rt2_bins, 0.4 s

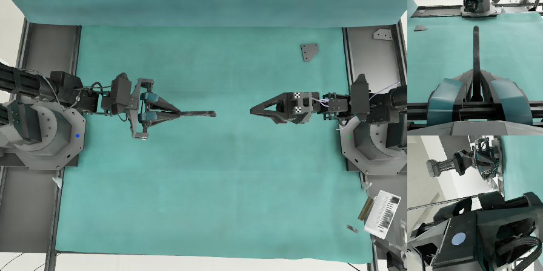R 33 -99 187, -2 100 -3, 13 -3 -99, 14. L 43 101 115, -5 -97 -24, -100 5 0, 7. Camera -159 24 784, 21 0 -98, 1 -100 0

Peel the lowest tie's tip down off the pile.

0 130 137 122 129 147 128 204 126 129 150 122 129 134 255
